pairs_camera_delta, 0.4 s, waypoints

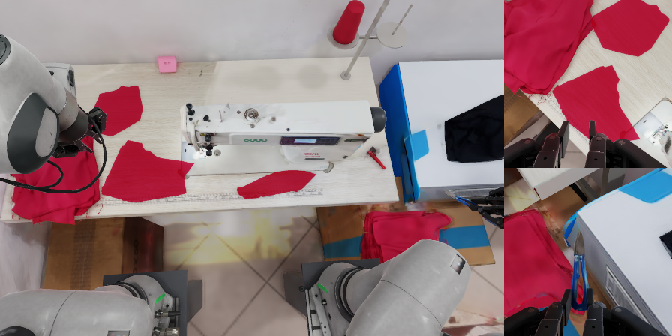R 679 112 914, -40 6 92, 52 -81 28, 22. L -374 -56 707, -12 24 96, 66 -71 26, 26. Camera 926, 4 -31 -95

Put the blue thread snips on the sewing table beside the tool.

R: position x=-173 y=-46 z=-12 rotation rx=-0.2 ry=+1.3 rz=+5.7 grip=-21 | L: position x=+0 y=+0 z=+0 grip=+1
